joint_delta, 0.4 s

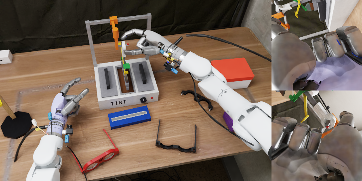R joints -8 -14 -39 -27 12 42 21, 714 -20 254, 2 95 -30, -100 2 -1, 59, tips -69 -126 232, -68 -199 233, -30 -142 132, -9 -144 128, 10 -152 121. L joints 49 30 22 -74 -37 -16 -2, 634 156 155, 30 -95 12, 87 22 -44, 96, tips -69 119 215, -72 234 214, -25 158 120, -4 160 116, 15 165 107. Camera 37 98 885, 59 -13 -79, -22 -98 0

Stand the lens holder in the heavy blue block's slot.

R526533496572491531498456t506486498i506515499
